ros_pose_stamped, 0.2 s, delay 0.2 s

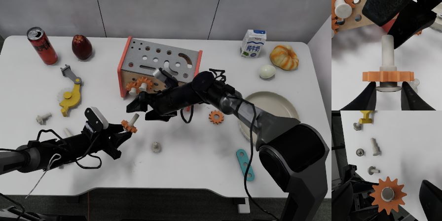R 310 59 147, -6 78 -62, 4 -62 -79, 70. L 262 102 112, 48 -72 -50, -72 -65 23, 24. Camera -2 -5 851, 41 -1 -91, 3 -100 3
right_pose: {position: {x: 0.3102, y: 0.0593, z: 0.1466}, orientation: {x: -0.899, y: -0.030, z: 0.017, w: 0.437}}
right_gripper: {position: 0.0698}
left_pose: {position: {x: 0.2617, y: 0.1018, z: 0.1124}, orientation: {x: 0.812, y: -0.299, z: 0.406, w: 0.294}}
left_gripper: {position: 0.0242}

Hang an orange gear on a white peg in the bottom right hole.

right_pose: {position: {x: 0.3497, y: 0.0181, z: 0.1891}, orientation: {x: -0.892, y: -0.035, z: -0.082, w: 0.443}}
right_gripper: {position: 0.0697}
left_pose: {position: {x: 0.2779, y: 0.0737, z: 0.1081}, orientation: {x: 0.835, y: -0.300, z: 0.382, w: 0.259}}
left_gripper: {position: 0.0000}
